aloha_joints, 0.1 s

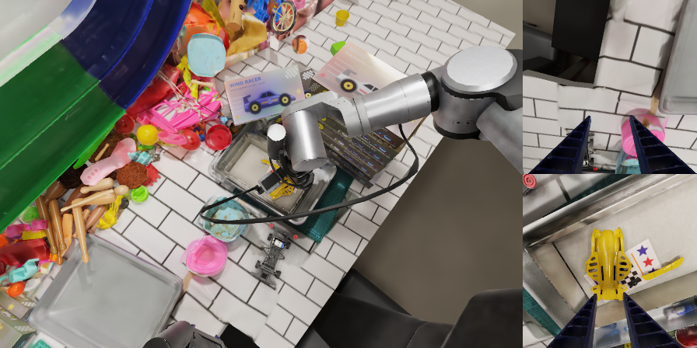R joints -73 -50 81 -81 -78 68 -115, 405 -213 52, 1 1 -100, 97 -25 0, 35. L joints -50 67 -52 -117 71 84 -80, 314 219 126, 0 2 -100, 94 33 1, 51. Camera 310 38 771, 22 -26 -94, -76 -66 1
[-0.868, 1.164, -0.906, -2.047, 1.240, 1.462, -1.391, 0.49, -1.267, -0.867, 1.416, -1.409, -1.360, 1.187, -2.002, 0.34]

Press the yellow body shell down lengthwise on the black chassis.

[-0.868, 1.164, -0.906, -2.047, 1.240, 1.462, -1.391, 0.50, -1.258, -0.848, 1.420, -1.383, -1.353, 1.177, -2.005, 0.35]
